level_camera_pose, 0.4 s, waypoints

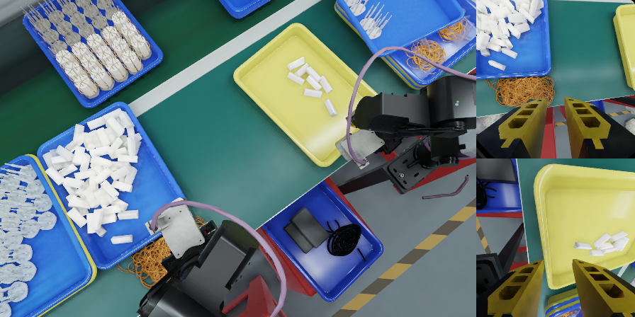R 280 670 223, -19 96 20, -63 -28 72, 40. L -67 586 -6, -13 88 45, 85 -14 52, 25. Camera 744, 1 97 23, 100 -1 0
R570667306481596520437472572040 L483646248487588545585486552025

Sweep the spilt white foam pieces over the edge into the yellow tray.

R577655303489597520435478572041 L483646248486588546585487551024
